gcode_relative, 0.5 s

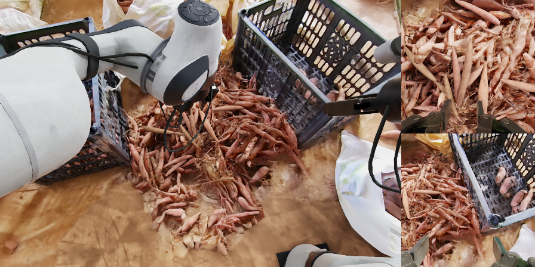R 349 -360 389, 48 2 -87, 0 -100 -2, 88. L 510 -46 218, 10 4 -99, 24 -97 -2, 38. Camera 153 -17 801, 42 -5 -91, -18 -98 -3

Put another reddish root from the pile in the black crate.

T2 G91 G1 X-5.0 Y-18.3 Z-38.5 A0.1 B-0.3 C0.1 S37.5
